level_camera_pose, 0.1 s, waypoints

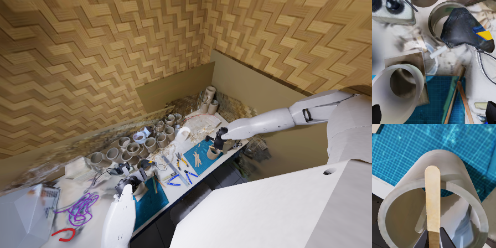R 239 795 316, -4 100 -9, 38 10 92, 9. L -312 716 95, -24 91 34, 81 0 58, 89. Base. Head -35 55. Camera 944, 0 82 57, 100 0 0
R560699329496600491538510592009 L422679274476591534581500558089 B500500500 E500500

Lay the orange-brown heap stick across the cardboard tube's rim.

R560699329497599490538510592006 B500500501 E500501
